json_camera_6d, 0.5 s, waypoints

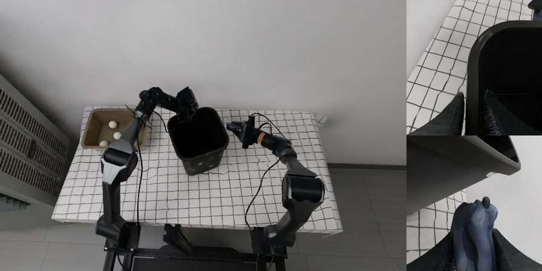R 136 -38 986, -70 -37 62, 12 -91 -40, 28. L -32 -101 989, 68 20 70, 32 78 -53, 18. Camera 1026, -1 -50 -87
{"right": {"position": [0.136, -0.038, 0.986], "rotation": [-0.708, 0.202, -0.677, 0.122, -0.909, -0.399], "gripper": 0.028}, "left": {"position": [-0.032, -0.101, 0.989], "rotation": [0.653, -0.591, -0.473, 0.322, 0.783, -0.532], "gripper": 0.018}}

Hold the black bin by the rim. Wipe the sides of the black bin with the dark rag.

{"right": {"position": [0.147, -0.042, 0.983], "rotation": [-0.726, 0.194, -0.660, 0.132, -0.902, -0.411], "gripper": 0.000}, "left": {"position": [-0.038, -0.099, 0.987], "rotation": [0.660, -0.596, -0.457, 0.322, 0.774, -0.544], "gripper": 0.042}}
